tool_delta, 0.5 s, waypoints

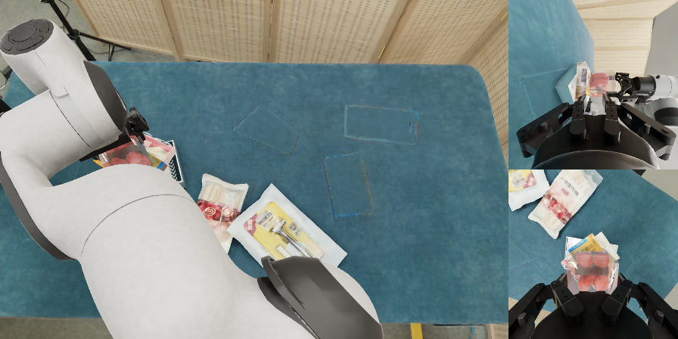R -287 669 314, 0 100 -1, -90 0 -44, 85. L -459 705 343, 98 12 -13, 12 -99 -1, 34. Camera 844, 0 93 37, 100 0 0

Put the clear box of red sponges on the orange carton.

R502499458500500500501 L500500500500500500499
